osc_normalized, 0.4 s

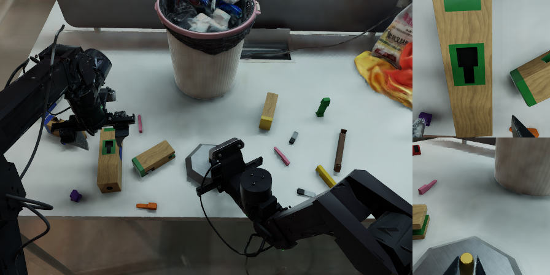R 414 5 62, 82 53 -24, 54 -84 -1, 11. L 402 266 103, -1 0 -100, 20 -98 0, 67. Camera -2 12 716, 58 2 -81, 6 -100 2

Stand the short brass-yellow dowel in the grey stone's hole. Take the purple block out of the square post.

[0.001, -0.013, 0.032, 0.006, -0.009, 0.001, 1.00, 0.000, 0.000, 0.000, 0.000, 0.000, 0.000, -0.56]
